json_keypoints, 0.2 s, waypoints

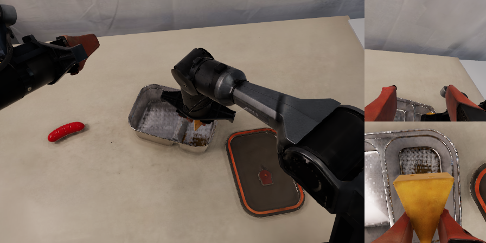R 349 -109 102, 16 -10 -98, -47 -88 1, 25. L 363 99 351, 74 -58 -35, -37 -77 51, 49. Camera -14 -24 717, 50 -6 -86, -13 -99 0
{"right": {"points": [329.9, -97.7, 220.4, 359.0, -89.4, 102.2, 338.0, -128.8, 102.7]}, "left": {"points": [274.9, 168.3, 392.1, 350.8, 72.0, 368.3, 376.0, 125.2, 332.9]}}

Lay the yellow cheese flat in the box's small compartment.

{"right": {"points": [332.5, -91.7, 224.6, 356.0, -92.8, 106.5, 346.8, -110.6, 106.5]}, "left": {"points": [275.8, 166.0, 396.9, 353.6, 70.6, 375.5, 378.9, 124.7, 339.7]}}
